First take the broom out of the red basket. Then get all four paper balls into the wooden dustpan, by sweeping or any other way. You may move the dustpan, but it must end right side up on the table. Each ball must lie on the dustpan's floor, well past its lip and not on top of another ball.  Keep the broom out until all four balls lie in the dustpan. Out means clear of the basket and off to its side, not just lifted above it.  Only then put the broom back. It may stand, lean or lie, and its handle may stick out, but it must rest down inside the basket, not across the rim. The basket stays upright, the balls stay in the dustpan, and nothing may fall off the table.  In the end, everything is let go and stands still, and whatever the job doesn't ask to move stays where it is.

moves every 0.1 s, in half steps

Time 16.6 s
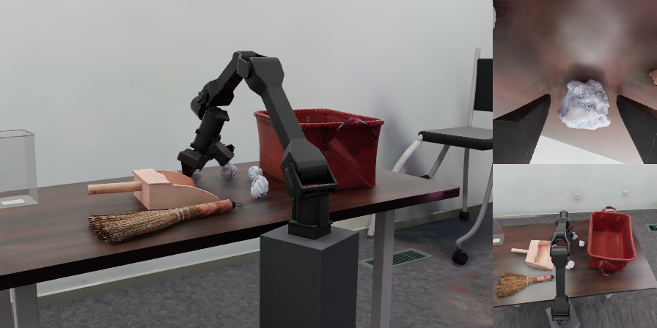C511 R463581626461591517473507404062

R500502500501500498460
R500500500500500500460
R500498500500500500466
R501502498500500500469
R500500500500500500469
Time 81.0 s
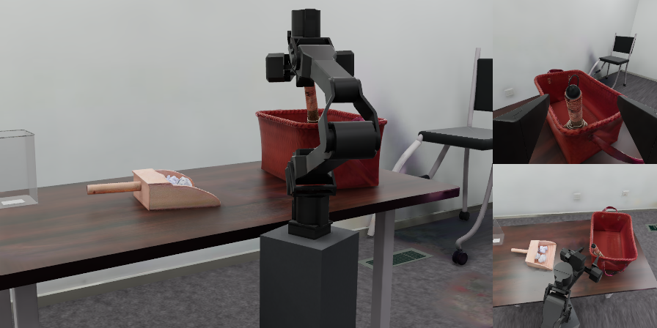C511 R539506574518510598598497483071

hold
hold
hold
hold
hold
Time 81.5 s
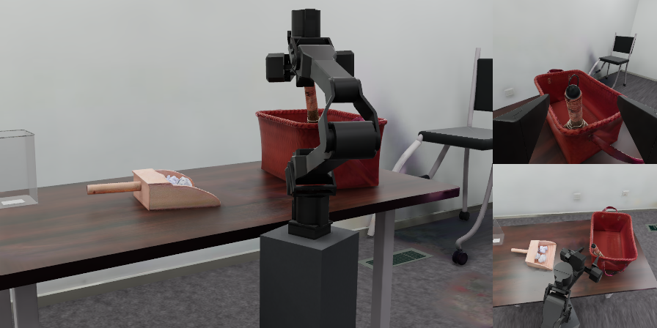C511 R539506574518510598598497483071

done
